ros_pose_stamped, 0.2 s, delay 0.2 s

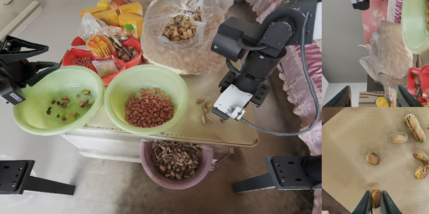R 170 -230 61, -1 -3 -100, 64 77 -3, 12. L 227 236 184, 23 -97 0, -1 0 -100, 47. Camera -68 -20 437, 53 -2 -85, -2 -100 1
right_pose: {position: {x: 0.1704, y: -0.2298, z: 0.0608}, orientation: {x: -0.342, y: -0.940, z: 0.014, w: 0.001}}
right_gripper: {position: 0.0115}
left_pose: {position: {x: 0.2270, y: 0.2359, z: 0.1835}, orientation: {x: -0.087, y: 0.703, z: -0.701, w: 0.079}}
left_gripper: {position: 0.0465}

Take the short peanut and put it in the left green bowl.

right_pose: {position: {x: 0.1719, y: -0.2282, z: 0.0671}, orientation: {x: -0.344, y: -0.939, z: 0.005, w: -0.002}}
right_gripper: {position: 0.0095}
left_pose: {position: {x: 0.2270, y: 0.2359, z: 0.1837}, orientation: {x: -0.086, y: 0.703, z: -0.701, w: 0.079}}
left_gripper: {position: 0.0471}
